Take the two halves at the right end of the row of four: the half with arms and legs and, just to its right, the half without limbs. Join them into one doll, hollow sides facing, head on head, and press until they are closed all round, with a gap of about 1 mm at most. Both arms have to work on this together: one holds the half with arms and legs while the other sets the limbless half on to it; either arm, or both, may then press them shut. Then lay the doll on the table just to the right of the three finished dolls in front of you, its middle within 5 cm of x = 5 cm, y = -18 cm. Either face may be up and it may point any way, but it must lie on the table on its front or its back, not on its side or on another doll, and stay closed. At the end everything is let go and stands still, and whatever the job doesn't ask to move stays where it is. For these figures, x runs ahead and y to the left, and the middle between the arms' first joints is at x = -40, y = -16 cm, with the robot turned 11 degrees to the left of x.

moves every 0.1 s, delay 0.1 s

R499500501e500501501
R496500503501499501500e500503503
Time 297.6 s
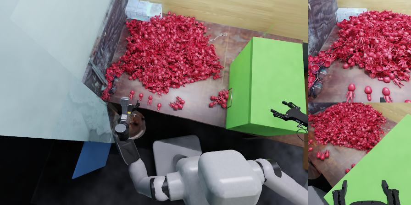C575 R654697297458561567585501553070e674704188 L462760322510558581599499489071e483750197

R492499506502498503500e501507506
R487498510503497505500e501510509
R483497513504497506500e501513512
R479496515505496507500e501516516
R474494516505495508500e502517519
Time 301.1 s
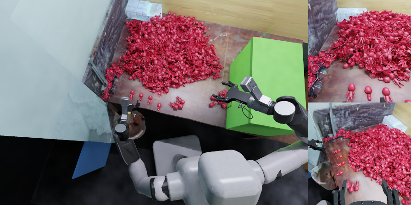C575 R576682314438557554563495577070e680685251 L462760322510558581599499489071e483750197

R505503501500502498500e501496497
R503502500e501497498
Re500498500
hold
hold
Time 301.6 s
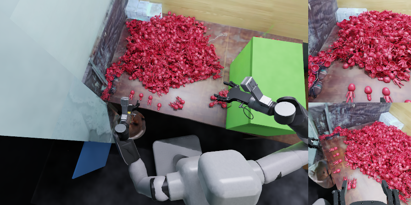C575 R577683315440558555564494576070e681683250 L462760322510558581599499489071e482750197

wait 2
L502500502e499500501
L507502506e497499503
L515505512499501498500e494498506
L523508516498502497500e490498509
L527512517497502498500e488497511
L531518516495502499500e486496511
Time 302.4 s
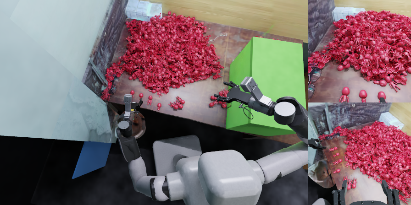C575 R577683315440558555564494576070e681683250 L469762327512558580599496488071e480749200

L533524512493502499500e485495513
L533528507491502501500e484494513
L530533501489502502500e484493513
L527535496488502503500e485493513
L520535492488502505500e486493512
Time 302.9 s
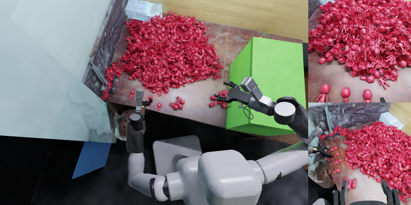C575 R577683315440558555564494576070e681683250 L485776331514570571599494487071e473747205

L515532489489502506500e488493510
L510528488490502505500e489494508
L506522489492501504500e492495506
L502513494495501503500e495497504
L501505497e498499502
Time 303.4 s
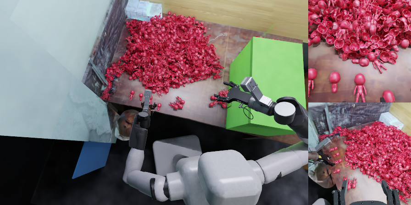C575 R577683315440558555564494576070e681683250 L491790325509582557599499485071e468744209

hold
hold
hold
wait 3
L500500500500500500475
L500500500500500500475
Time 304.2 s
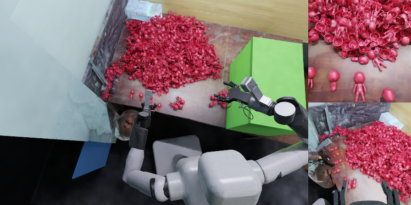C575 R577683315440558555564494576070e681683250 L491791325509582557599499485062e468744210

L500500500500500500484
hold
hold
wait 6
L499503505501499500500e503502503
L497511518e510505512
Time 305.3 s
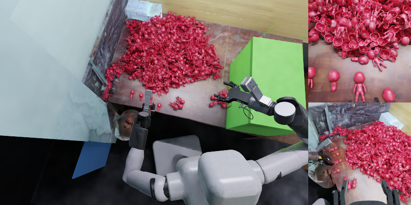C575 R577683315440558555564494576070e681683250 L490791325509582557599500485047e469744211

L499520531e519508524
L504524536e524509531
L509523533e523506530
L510516522e516503521
L506506510e507501511
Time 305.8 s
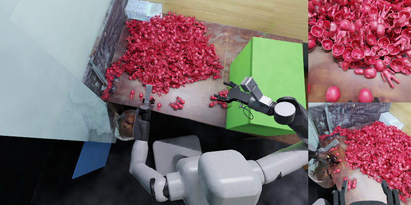C575 R577683315440558555564494576070e681683250 L490800339508582557599500486047e476747220

L503501503
L502500501
L502500501
L502500501
hold
hold
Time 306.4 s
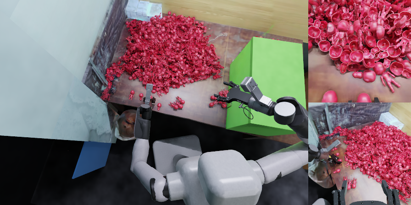C575 R577683315440558555564494576070e681683250 L491801340508582557599500486047e477747222

L501502501499501500500
L501504501
L500505501
L499506500
L499506500
L500506499
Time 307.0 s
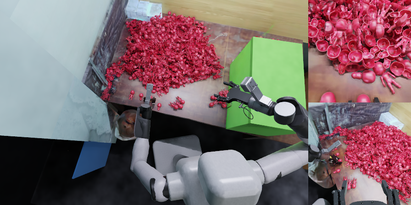C575 R577683315440558555564494576070e681683250 L492803341509582557599500485046e477747223

L500500500
L500500500500500500500
hold
hold
L500502498
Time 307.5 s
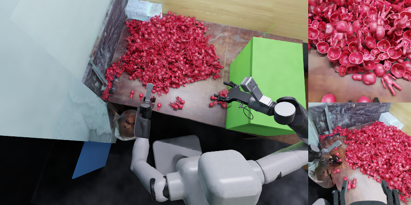C575 R577683315440558555564494576070e681683250 L492803342509581557599500485046e477747223

L500502499
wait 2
L500500497499500500494
L500499494499500500494
L500499495499500500486
L499500498500499500486
L498500500500499501486
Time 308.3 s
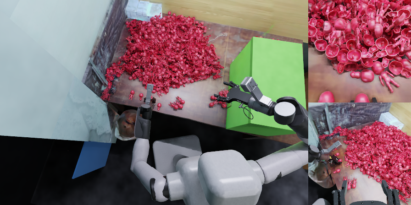C575 R577683315440558555564494576070e681683250 L492803340509582556599500485031e478747222

L499499500500500500486
L500499500500500500486
L500499500500500500486
L499499500500500500486
L500499500500500500493
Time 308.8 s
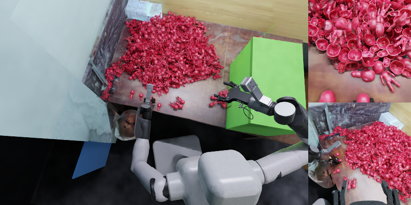C575 R577683315440558555564494576070e681683250 L492803340508582556599500485027e478747222

L500499500500500500493
L497487499501499496493
L495474498501498492490
L490472498502497488490
L490476497502496485490
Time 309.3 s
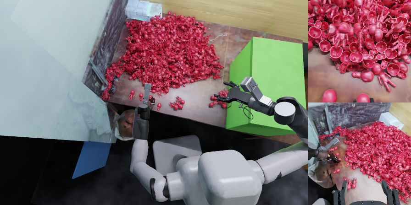C575 R577683315440558555564494576070e681683250 L492797339515581557599491487027e476747221

L488485496501495483490e486495491
L491488497501496482490e486494492
L488491497501495483490
L490491497502495481490
L490491497502495481490
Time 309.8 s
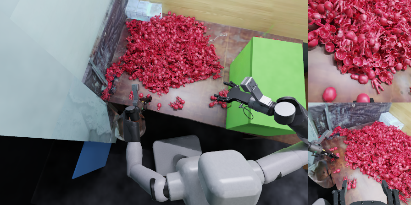C575 R577683315440558555564494576070e681683250 L489788338538569562590457493027e471745217

L489491496501495482490
L489490496501495481490e489495492
L489490496501495481490e488494492
L487492495501495483490
L490491496501495482490
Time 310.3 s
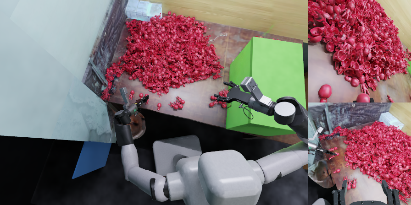C575 R577683315440558555564494576070e681683250 L486782336553553566572431497026e469744214

L489491496501495481490
L491490496501495480490e493496495
L491491496501495481490e492495495
L489494495500496483490
L490492496501496481490
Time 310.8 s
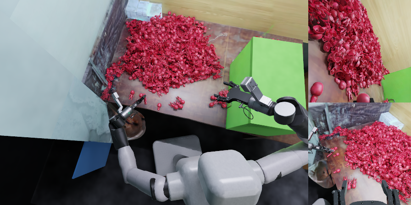C575 R577683315440558555564494576070e681683250 L481775335563529572542409500026e467743211

L490490496501495481490
L492490496501495481490e497498496
L492490496501496480490e494497496
L491495495500497482490
L492493496501496482490
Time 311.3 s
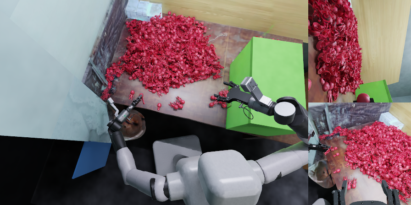C575 R577683315440558555564494576070e681683250 L477769333563506577511401499026e467743210

L492489497501495481490
L492490496501495480490e499499495
L492491496501495480490e495497494
L493495495500497482490
L493494496500497482490
